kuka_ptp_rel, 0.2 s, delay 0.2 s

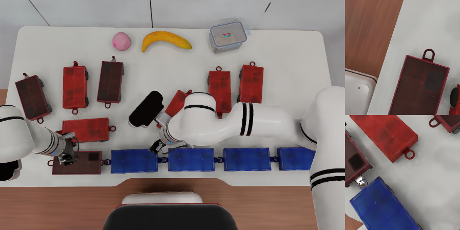R joints 68 97 -144 -90 -108 -66 208, 260 12 115, 0 26 -97, 79 -59 -16, 34. L joints -42 -63 147 111 109 67 8, 237 259 110, 0 0 -100, 96 29 0, 35. Camera 149 -8 858, 25 -3 -97, -2 -100 3

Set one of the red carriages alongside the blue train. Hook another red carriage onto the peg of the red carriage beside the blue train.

R: PTP_REL {A1 -2.59, A2 -4.93, A3 1.50, A4 1.51, A5 1.95, A6 -2.92, A7 6.98}
R: GRIP(34.8)
L: PTP_REL {A1 -8.52, A2 -9.76, A3 -1.44, A4 -7.96, A5 -0.55, A6 4.45, A7 -12.94}
L: GRIP(35.7)
